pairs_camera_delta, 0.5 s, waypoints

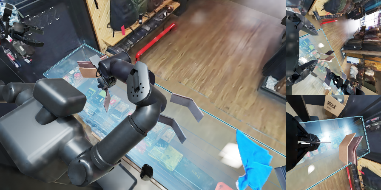R -227 -48 982, -25 21 94, 79 -51 33, 5. L -570 -328 960, 76 12 63, 31 79 -52, 103. Camera 890, 0 -54 -84

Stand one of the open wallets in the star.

R: position x=+0 y=+7 z=+8 rotation rx=-0.4 ry=-0.1 rz=+0.0 grip=+21
